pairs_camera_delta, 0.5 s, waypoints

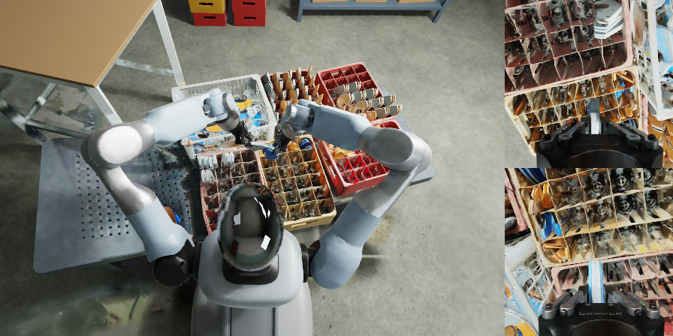R 86 -69 1241, -30 35 89, -2 93 -38, 20. L -6 -94 1185, 38 35 85, 2 -93 38, 12. Camera 1373, -1 -46 -89

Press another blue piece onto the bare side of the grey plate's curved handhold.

R: position x=-2 y=+1 z=-1 rotation rx=-0.2 ry=-0.3 rz=+0.0 grip=+20 | L: position x=+0 y=+0 z=+0 rotation rx=-0.1 ry=+0.1 rz=+0.1 grip=-12
